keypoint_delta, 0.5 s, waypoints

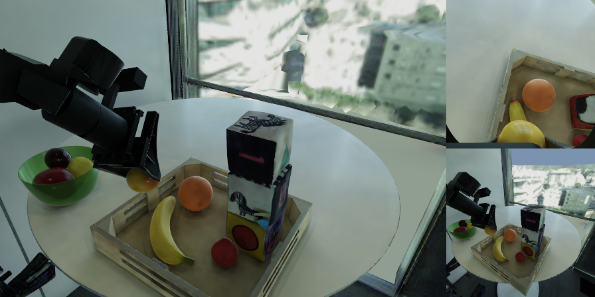R -138 314 442, 43 72 54, 89 -25 -37, 54. Camera 433, 1 50 87, 100 -2 0

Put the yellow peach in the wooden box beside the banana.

R538525486601444499535476452
